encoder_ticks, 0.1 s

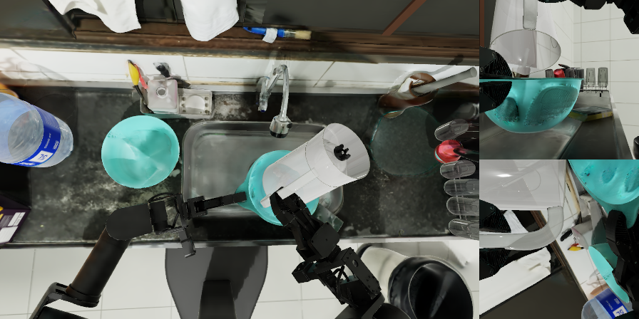R joints 55 -24 -23 -158 119 -26 -12, 311 -138 279, 79 60 -14, -46 73 51, 17. L joints -2 26 -26 -93 -82 -51 18, 313 -69 107, 21 -98 0, 0 0 -100, 3. Camera 299 5 856, 16 -9 -98, -2 -100 9
2672,1777,1783,253,3405,1747,1910,17,2030,2343,1756,986,1110,1466,2248,3

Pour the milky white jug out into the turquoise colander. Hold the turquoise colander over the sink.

2698,1772,1830,256,3506,1798,1883,0,2030,2343,1756,986,1110,1466,2248,0
